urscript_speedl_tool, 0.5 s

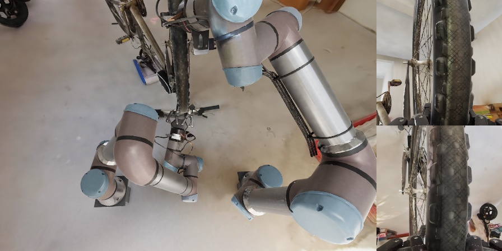R -34 299 533, -38 56 74, -92 -15 -36, 50. L -17 699 506, 20 -42 88, 98 11 -16, 50. Camera 1198, 1 87 50, 100 -1 0

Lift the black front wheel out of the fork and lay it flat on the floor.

speedl(in_tool([-0.007, 0.001, -0.004, 0.00, 0.00, 0.00]), a=5) # right
rq_move(227) # right
speedl(in_tool([0.007, -0.002, 0.003, 0.00, 0.00, 0.00]), a=5) # left
rq_move(225) # left
